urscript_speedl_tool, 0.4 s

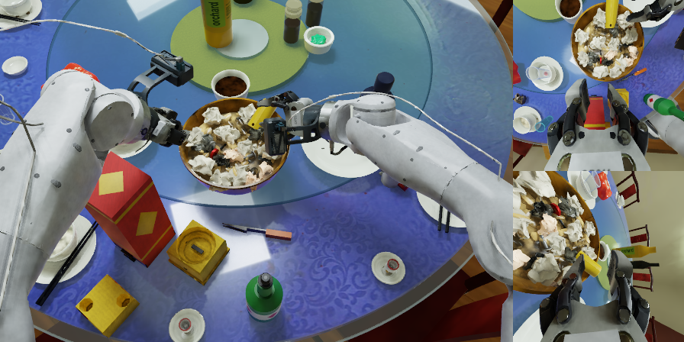R 15 687 566, -83 37 42, -6 -80 59, 40. L -146 615 464, 32 82 48, 82 0 -57, 32. Camera 900, 0 85 52, 100 0 0

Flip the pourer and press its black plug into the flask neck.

speedl(in_tool([-0.100, 0.070, -0.012, -0.28, -0.21, 0.62]), a=5) # right
rq_move(173) # right
speedl(in_tool([0.000, 0.000, 0.000, 0.00, 0.00, 0.00]), a=5) # left
rq_move(188) # left
